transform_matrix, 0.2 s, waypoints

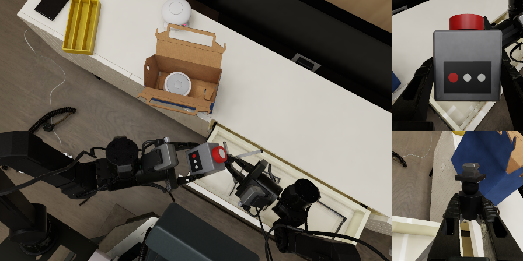R 368 -2 132, 17 98 -9, 89 -11 45, 22. L 322 61 230, 64 -71 -28, -71 -69 11, 64. Camera 277 43 869, 15 9 -98, 51 -86 0
right matrix: -0.435 0.885 0.166 0.368 0.156 -0.108 0.982 -0.002 0.887 0.453 -0.091 0.132; gripper: 0.022
left matrix: 0.272 -0.715 0.644 0.322 -0.134 -0.691 -0.710 0.061 0.953 0.107 -0.284 0.230; gripper: 0.064

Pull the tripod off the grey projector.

right matrix: -0.441 0.883 0.162 0.368 0.149 -0.106 0.983 -0.015 0.885 0.457 -0.085 0.132; gripper: 0.008
left matrix: 0.298 -0.640 0.709 0.328 -0.112 -0.761 -0.639 0.076 0.948 0.111 -0.298 0.251; gripper: 0.050
